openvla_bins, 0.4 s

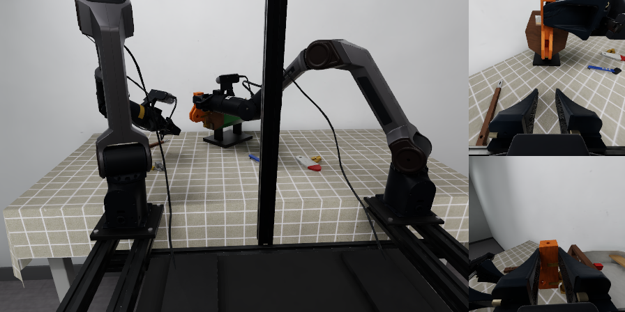R -112 -188 986, -74 -26 62, 68 -26 69, 28. L -193 -82 945, 57 25 78, 74 25 -63, 29. Camera 375, 0 -93 -37

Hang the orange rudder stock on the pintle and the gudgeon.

129 130 130 128 128 128 0 128 128 128 128 128 128 75
